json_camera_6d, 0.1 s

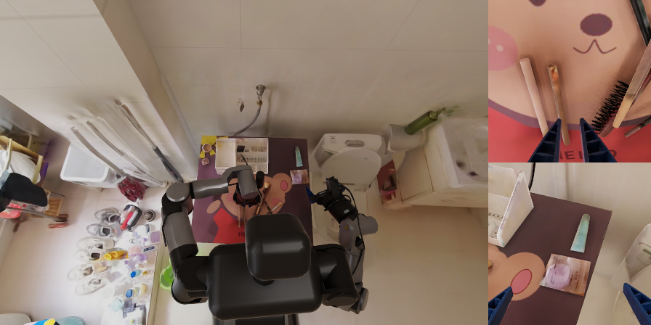R 335 101 1149, -30 -50 82, 93 -33 14, 101. L 13 210 1219, 0 47 88, 100 5 -2, 16. Camera 1273, -1 -37 -93
{"right": {"position": [0.335, 0.101, 1.149], "rotation": [-0.196, -0.804, -0.561, 0.934, -0.327, 0.143], "gripper": 0.101}, "left": {"position": [0.013, 0.210, 1.219], "rotation": [0.051, -0.881, 0.470, 0.999, 0.045, -0.024], "gripper": 0.016}}

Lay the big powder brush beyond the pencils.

{"right": {"position": [0.335, 0.101, 1.149], "rotation": [-0.196, -0.804, -0.561, 0.934, -0.327, 0.143], "gripper": 0.101}, "left": {"position": [0.043, 0.195, 1.224], "rotation": [0.188, -0.862, 0.471, 0.982, 0.175, -0.072], "gripper": 0.015}}
